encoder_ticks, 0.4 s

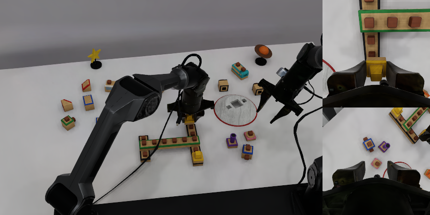R joints -9 100 -54 29 57 20, 279 -250 149, -4 40 -92, 70 66 25, 44. L joints -48 141 -106 12 55 -53, 364 -32 62, 19 -1 -98, 2 100 -1, 31. Camera -489 151 1047, 68 -7 -73, -11 -99 0
1943,3189,1439,2377,2692,2275,44,1501,3648,837,2181,2668,1450,31

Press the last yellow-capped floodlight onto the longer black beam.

1943,3189,1439,2377,2692,2275,44,1491,3673,807,2180,2677,1440,0
